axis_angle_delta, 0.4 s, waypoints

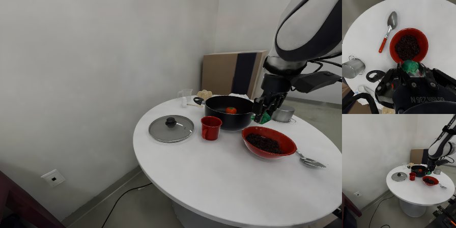R 464 -96 122, 3 -1 -100, 1 100 -1, 55. Camera 245 356 370, 82 -32 -47, -40 -92 -7

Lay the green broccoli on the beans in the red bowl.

position: -3.0 0.8 -4.8; rotation: 0.14 0.27 -0.95 5.2; gripper: 1.5
